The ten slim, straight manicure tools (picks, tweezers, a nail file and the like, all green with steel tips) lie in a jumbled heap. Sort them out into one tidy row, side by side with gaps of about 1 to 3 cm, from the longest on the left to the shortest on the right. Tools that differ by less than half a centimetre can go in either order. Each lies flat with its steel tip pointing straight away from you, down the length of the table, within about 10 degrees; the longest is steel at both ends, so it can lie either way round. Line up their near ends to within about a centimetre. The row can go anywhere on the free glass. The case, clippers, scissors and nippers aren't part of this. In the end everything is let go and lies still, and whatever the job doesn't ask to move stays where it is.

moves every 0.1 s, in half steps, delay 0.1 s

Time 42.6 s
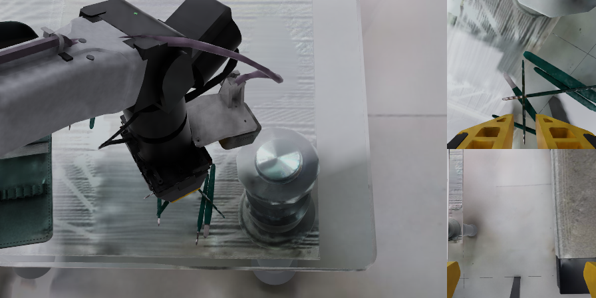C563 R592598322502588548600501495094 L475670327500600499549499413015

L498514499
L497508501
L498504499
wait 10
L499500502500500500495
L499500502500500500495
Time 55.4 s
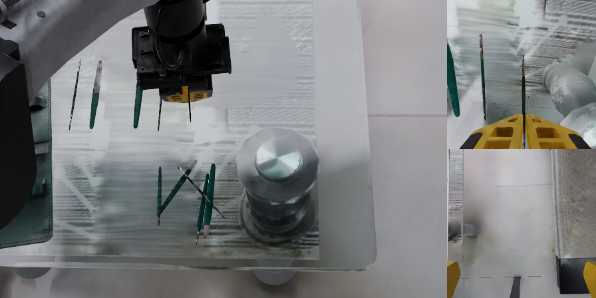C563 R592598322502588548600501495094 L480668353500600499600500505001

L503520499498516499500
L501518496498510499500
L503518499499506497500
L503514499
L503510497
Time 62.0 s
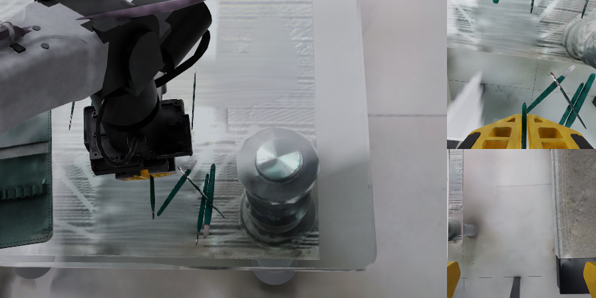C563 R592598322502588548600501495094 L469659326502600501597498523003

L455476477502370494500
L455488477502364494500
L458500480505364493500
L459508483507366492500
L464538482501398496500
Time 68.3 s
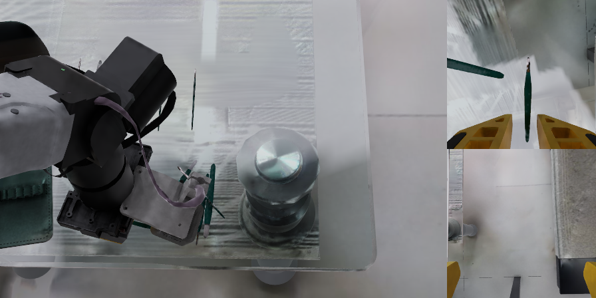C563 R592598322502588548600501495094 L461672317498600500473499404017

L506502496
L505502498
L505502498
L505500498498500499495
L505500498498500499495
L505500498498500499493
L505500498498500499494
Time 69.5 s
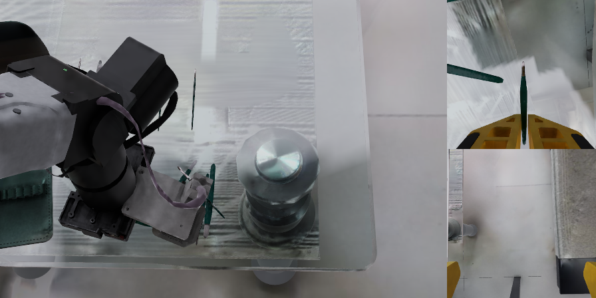C563 R592598322502588548600501495094 L461672317498600499472499404003

L514412520512498490500
L537402544511468493500
L560408567511436493506
L574438577508396496500
L573466574501370498500
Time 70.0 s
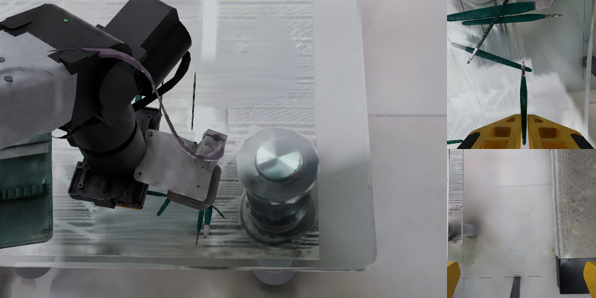C563 R592598322502588548600501495094 L469660324500600499493499400003

L574478575503352499500
L579478579505344498500
L581484581505340498500
L581490581505338498500
L583504587505342498500
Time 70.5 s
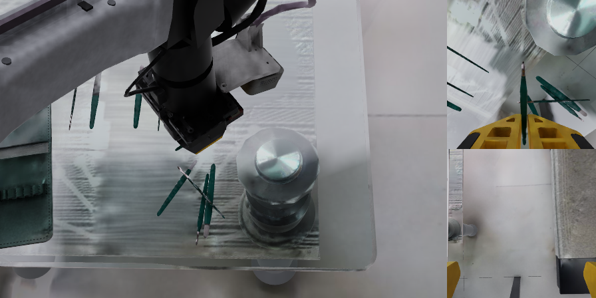C563 R592598322502588548600501495094 L485659338500600497574498433003

L587512588505346498500
L569528573505384498500
L550540555507420498500
L521536529504454501500
L505528515503474503500
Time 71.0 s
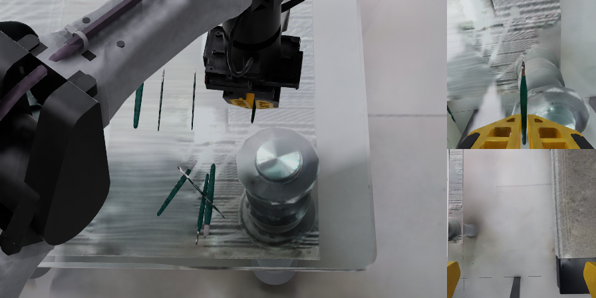C563 R592598322502588548600501495094 L499668349501600497600498491003

L498512510506484502500
L498504510506490500500
L492512504503494503500
L492512504503496503500
L492506504
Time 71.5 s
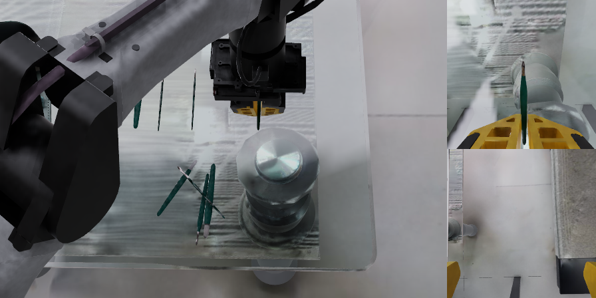C563 R592598322502588548600501495094 L499672350501600497600498496003

L492500504
L492498504
L492498504
L492498504
L492498504
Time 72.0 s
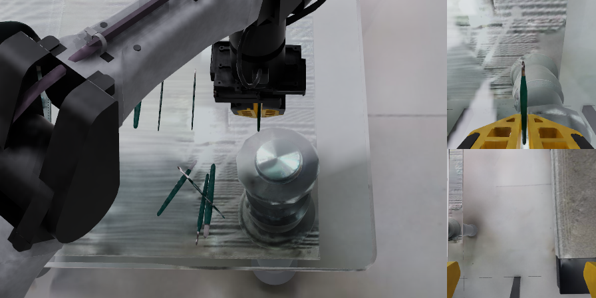C563 R592598322502588548600501495094 L499672350502600498600498496003

L493498502
L493498502
L493498502
L493498502
L493498502
L493498502
L493498502
L496466505501498503514
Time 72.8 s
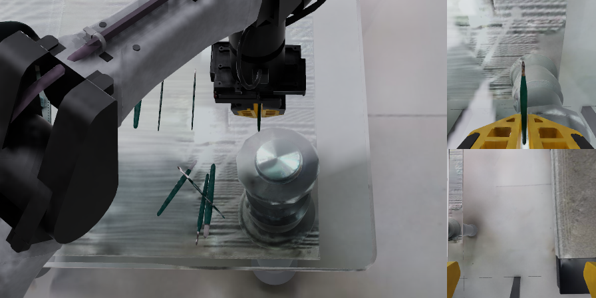C563 R592598322502588548600501495094 L499672350502600498600498497003

L499434508504498501512
L489404496510480495507
L477392481516462491500
L449408447511434493500
L441416435514414492500
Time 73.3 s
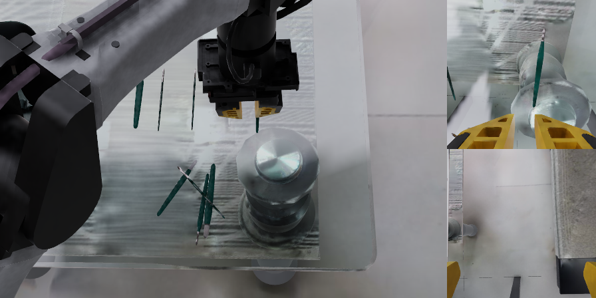C563 R592598322502588548600501495094 L494662343501600497599499512014

L437442427509406493500
L436466427506406496500
L447486442503426497500
L459492455505446498500
L478506479504468500500
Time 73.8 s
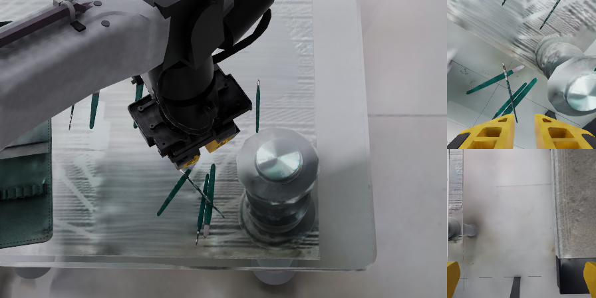C563 R592598322502588548600501495094 L482659328503600500581498558014

L489516494501482503500
L499518504501490503500
L498522506
L497522503499498504500
L497520501
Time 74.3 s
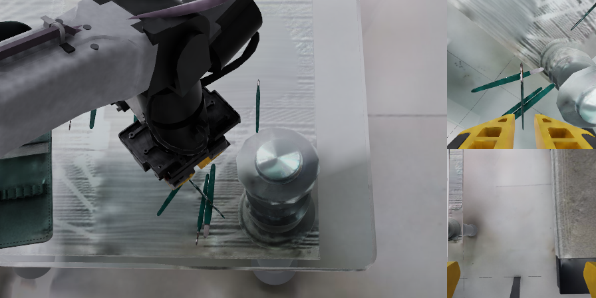C563 R592598322502588548600501495094 L481663326502600500576498564014

L499512504
L500506506
L500504506
L500504506
L500502506
L500502506
L500502506
L500502506
L500502506
L500502506
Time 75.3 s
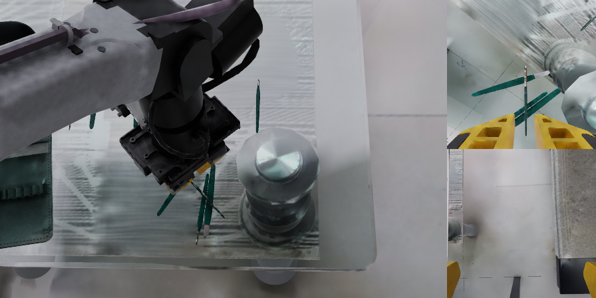C563 R592598322502588548600501495094 L480664326501600498576500564014

L500500506
L502496507
L502496507
L502496507
L502508507502500501495
L502520507502500501495
L500530506
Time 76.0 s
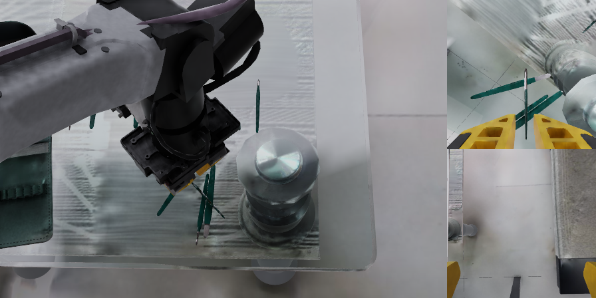C563 R592598322502588548600501495094 L481666327502600499576499564010

L496536500
L494532498
L494526498
L494518500
L496514500
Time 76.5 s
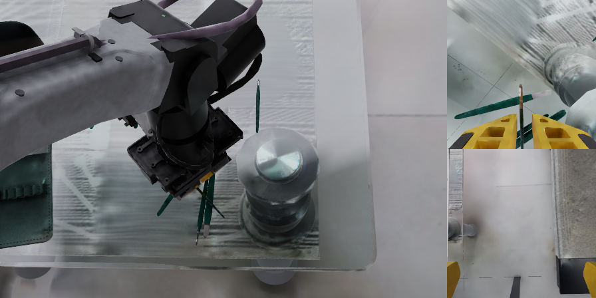C563 R592598322502588548600501495094 L481671327501600499576500564010

L496508500
L496506500
L496504500
L496504500
L496504500
L496502500
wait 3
L498500499500500500495
L498500499500500500495
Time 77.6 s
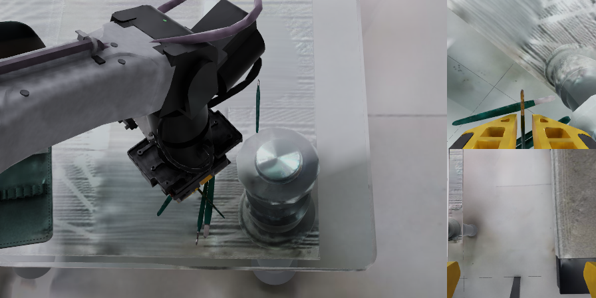C563 R592598322502588548600501495094 L481672327501600499576500564005

L500500500500500500495
hold
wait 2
L505452508506500496500
L513404518512500490507
L500394551511518493500
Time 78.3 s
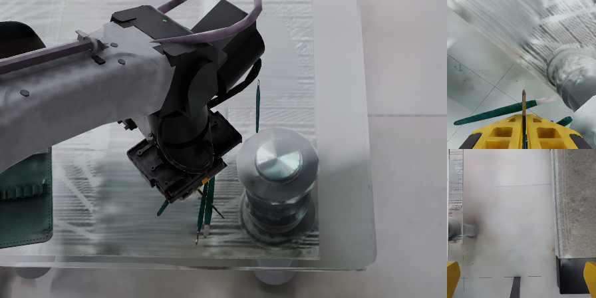C563 R592598322502588548600501495094 L479671325499600496576503564001

L494396592511534493500
L480422627509566493500
L473460641506592496500
L473500635504604500500
L477516630504606500500
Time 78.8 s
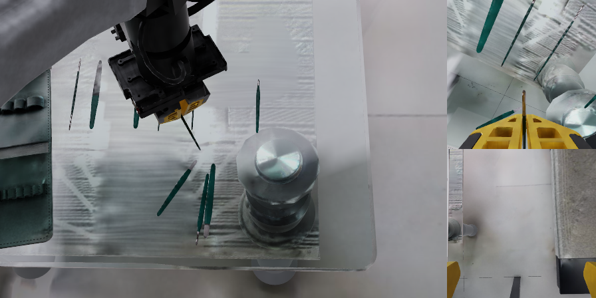C563 R592598322502588548600501495094 L476659348501600499593499536002

L487528602507582498500
L496538580510556497500
L496538535503532497500
L496534511498518499500
L493522502498510499500
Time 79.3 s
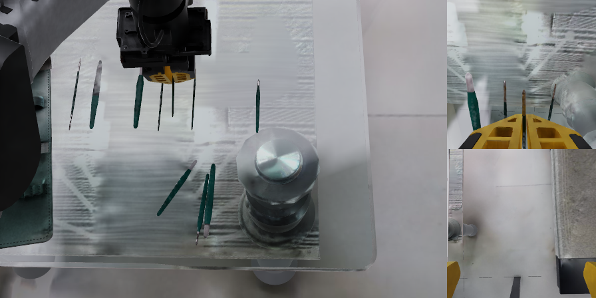C563 R592598322502588548600501495094 L474669360500600499600500502002

L494520500
L504516495498506499500
L515512493498508499500
L515506495501506498500
L510504497
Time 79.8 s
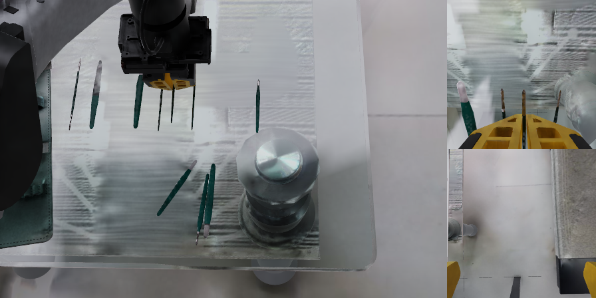C563 R592598322502588548600501495094 L474672360500600498600500500002

L508502496
L507498498
L507496498
L507496498
L507496498
L507496498
L507496498
L507496498
L507496498
L507496498
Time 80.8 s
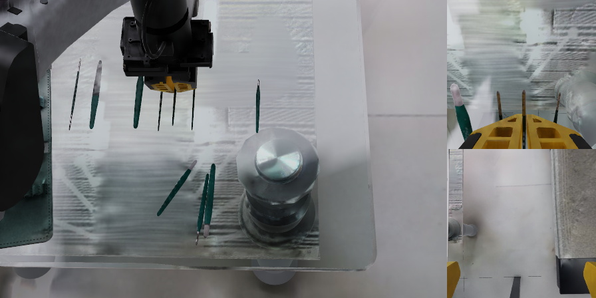C563 R592598322502588548600501495094 L474672359500600498600500499002

L507498498
L509450505504502495520
L513404511509502493520
L512384479512518492512
L513382449515532489500
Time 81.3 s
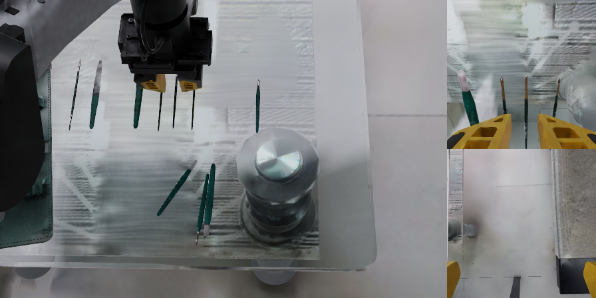C563 R592598322502588548600501495094 L474667358499600498600501497019

L508408398511554493500
L509436378509568493500
L509480369506570496500
L505510372503568497500
L503530407503548497500
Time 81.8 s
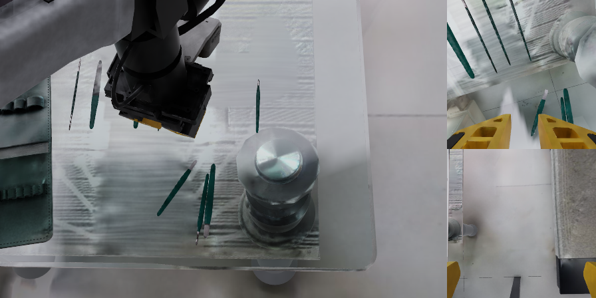C563 R592598322502588548600501495094 L475660333501600501591499459019

L501538441501528496500
L499540474498512499500
L495542485493504502500
L501530496
L501528496
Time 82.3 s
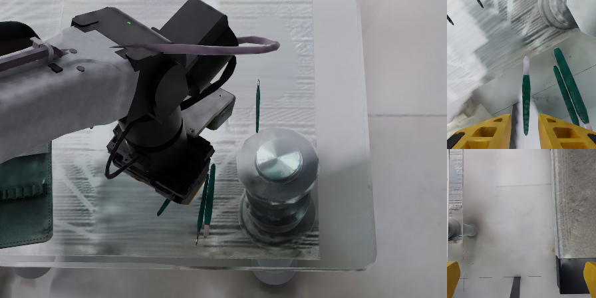C563 R592598322502588548600501495094 L474670325500600500586500448019

L501518496
L503510499
L503504499
L503504499
hold
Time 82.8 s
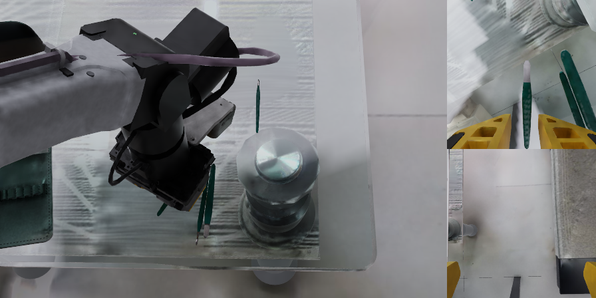C563 R592598322502588548600501495094 L474672325500600499585500448019

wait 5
L503500499498500499495
L503500499498500499495
L502500501498500499492
L501500503499500502493
L501500503499500502494
L501500503499500502495
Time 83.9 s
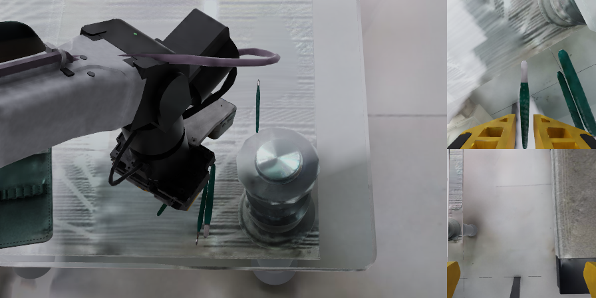C563 R592598322502588548600501495094 L474672324500600499585499448010

L501500503500500500495
L501500503500500500495
L507452511506500496495
L514404520512500492500
L526396550511484493500
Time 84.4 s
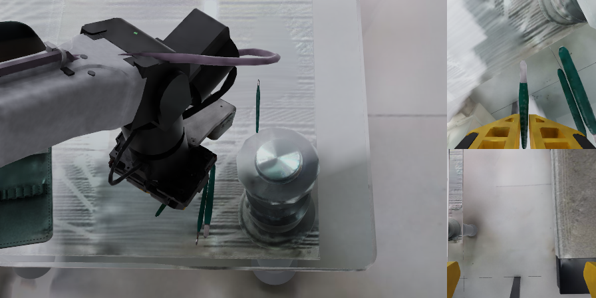C563 R592598322502588548600501495094 L474671323498600496585499448005

L539400579511468493506
L551428609508444495500
L551466620503426499500
L552500624503418499500
L553512620505420498500
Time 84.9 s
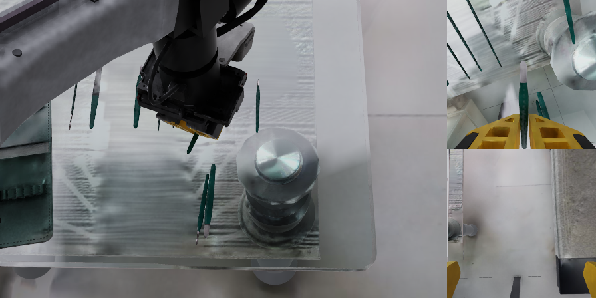C563 R592598322502588548600501495094 L485660342500600498596499473005

L543526595508440495500
L530536573509458493500
L506536536503474499500
L492532516499482502500
L488518508502488501500
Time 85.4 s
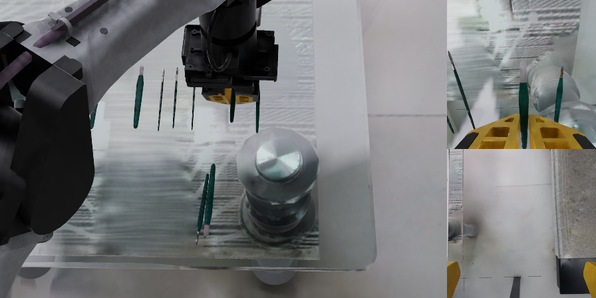C563 R592598322502588548600501495094 L492670352500600497600500496005

L490510509502490501500
L496504499500494500500
L508500495502498501500
L507500494
L501498496
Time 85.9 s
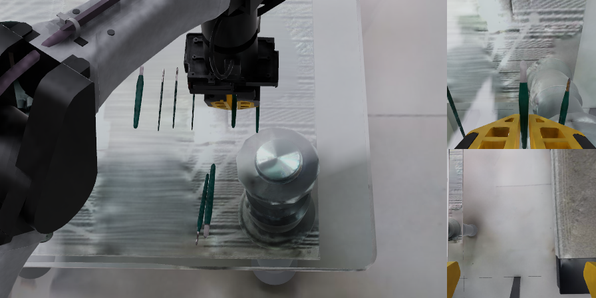C563 R592598322502588548600501495094 L492672353500600498600499496005

L499498497
L499496497
L499496497
L499496497
L499496497
L499496497
L499496497
L499496497
L499496497
L499496497
L499496497
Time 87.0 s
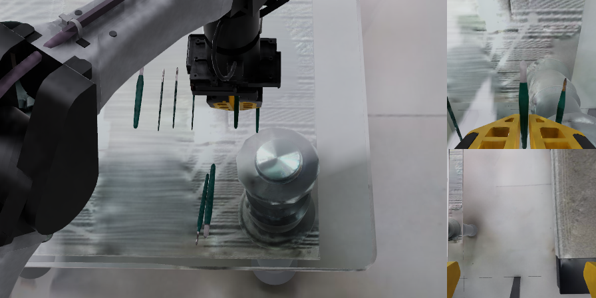C563 R592598322502588548600501495094 L493672352501600498600499498005

L501462503503500499516
L502430505505500498516
L499396487509502493510
L497374473518506487500
L483390436515508489500
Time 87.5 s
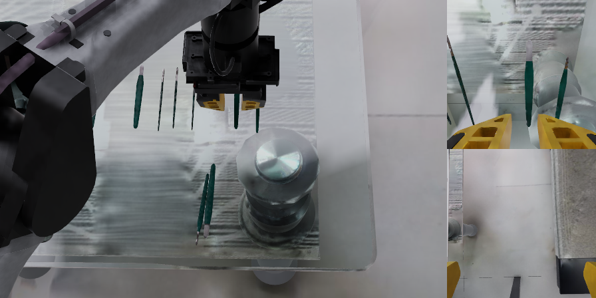C563 R592598322502588548600501495094 L491665348499600496600501497019

L478416417512510490500
L477460423509510493500
L481490437506508496500
L489510468503504499500
L496518488500502500500
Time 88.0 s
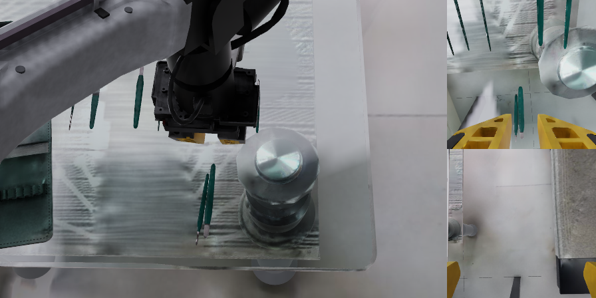C563 R592598322502588548600501495094 L486659332501600499600499491019

L500514504
L502514507501500498500
L500516504499500502500
L502518507
L502518507
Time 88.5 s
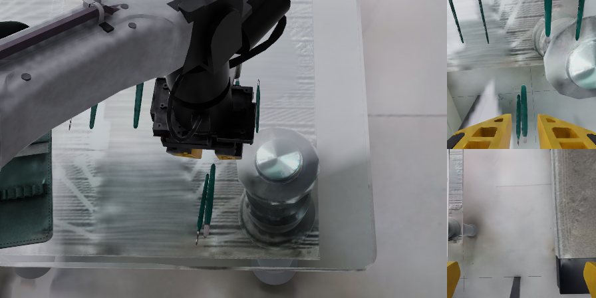C563 R592598322502588548600501495094 L486662332501600499600499491019

L500514504
L500508504
L502506507
L502506507
L502504507
L502506507
L502504507
L502504507
L502504507
L502504507
L502504507
L502504507
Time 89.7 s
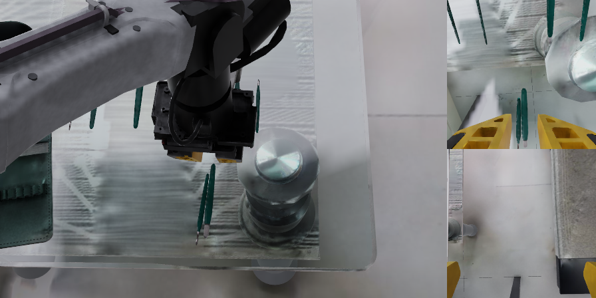C563 R592598322502588548600501495094 L486664331500600498600499491019

L502502507
L502498507
L502498507
L502498507
L502508507
L501520509
L497532507
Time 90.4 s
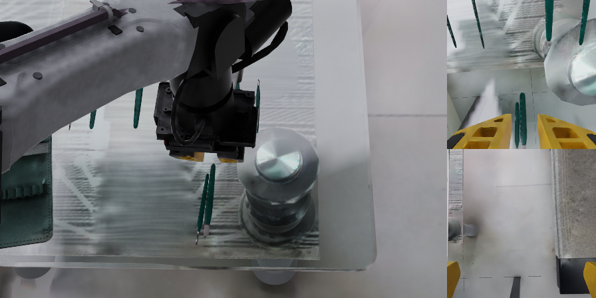C563 R592598322502588548600501495094 L487665332502600500600498491019

L492538504
L491534501
L492526499
L494518500
L493514502
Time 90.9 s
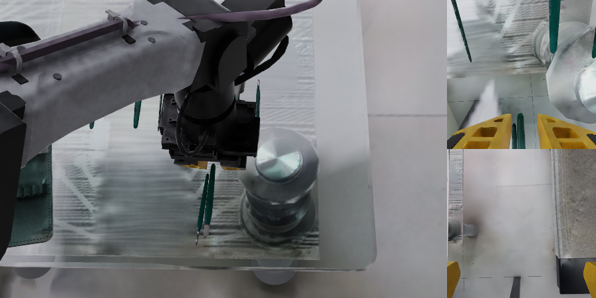C563 R592598322502588548600501495094 L487671332501600499600499491019

L495510502
L495506502
L495504502
L495504502
L495504502
L495504502
L495502502
L495502502
L495502502
L496502500
L496502500
L496502500
L497502503
L497502503
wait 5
L497500501500500500495
L497500501500500500495
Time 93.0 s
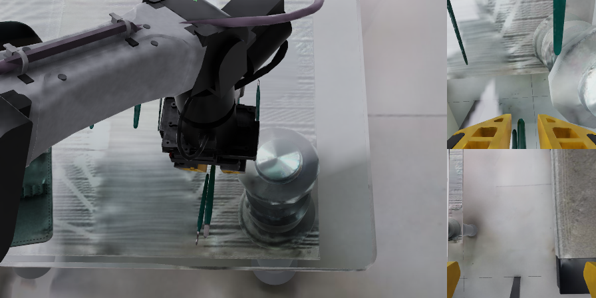C563 R592598322502588548600501495094 L486672332501600499600499491018

L497500501499500502494
L497500501499500502494
L497500501499498502495
L497498501499498502495
L497498501499498502495
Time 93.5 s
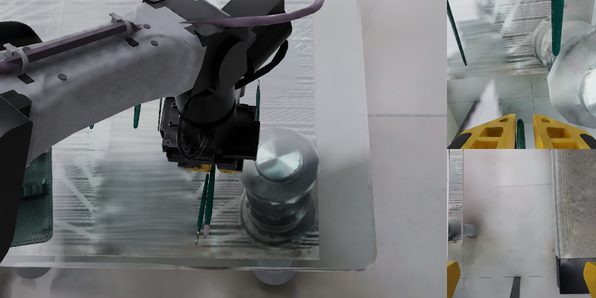C563 R592598322502588548600501495094 L487672332501600499600499491009

L497498501500498500495
L497500501500498500495
hold
L503450510506498496500
L509400516512498492500
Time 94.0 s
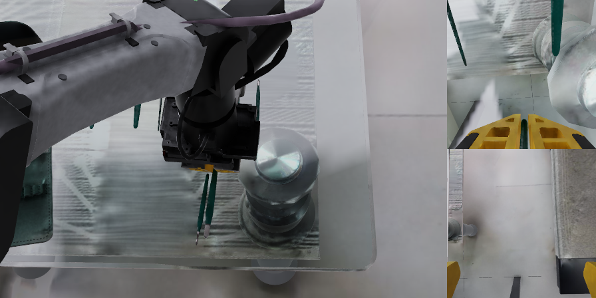C563 R592598322502588548600501495094 L486672332501600499600499491004

L490390505509526493507
L475390499510552491500
L462408492509584493500
L459432489508606495500
L459454478508622496500
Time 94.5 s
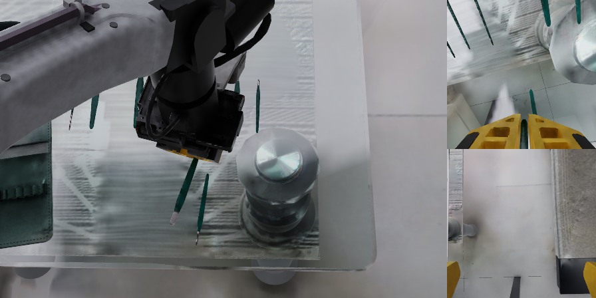C563 R592598322502588548600501495094 L481659331501600500592499460004

L462466475509630499500
L465468474509636499500
L468470477510638497500
L464476476510638497500
L463482473508638496500
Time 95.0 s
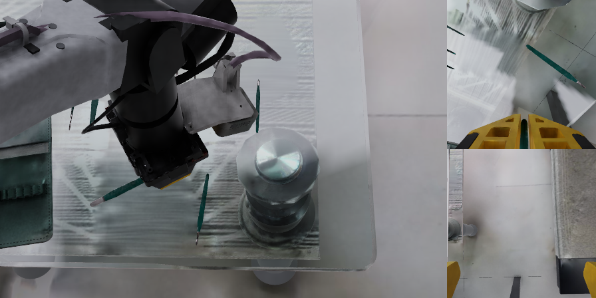C563 R592598322502588548600501495094 L473659325499600499534499406004

L462494471507634498500
L463504469507632498500
L469520474508598496500
L477530481506566496500
L486536486498538499500
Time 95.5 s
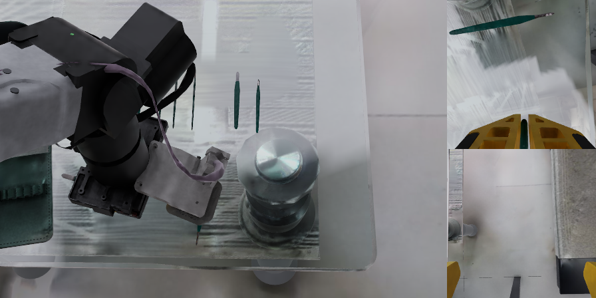C563 R592598322502588548600501495094 L465665319499600502465501406004

L490540488493520502500
L498530495494510500500
L496522492494504500500
L505508491499504497500
L514504490500506496500
